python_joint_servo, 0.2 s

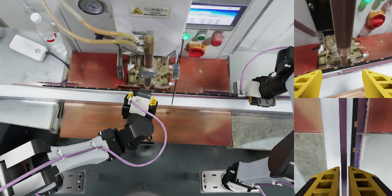R joints -20 96 72 -67 -7 -107, 282 -388 88, 2 13 -99, 100 -5 2, 7. L joints -64 97 41 24 -46 -22, 279 -2 106, 90 -24 -36, -26 -97 -1, 55. Camera 37 -8 877, 30 -1 -95, 0 -100 1
right.servo_j([-0.341, 1.679, 1.257, -1.170, -0.126, -1.863])
right.gripper.move(0.007)
left.servo_j([-1.125, 1.685, 0.720, 0.426, -0.795, -0.391])
left.gripper.move(0.055)

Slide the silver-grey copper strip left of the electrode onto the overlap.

right.servo_j([-0.338, 1.689, 1.258, -1.173, -0.127, -1.861])
right.gripper.move(0.005)
left.gripper.move(0.056)
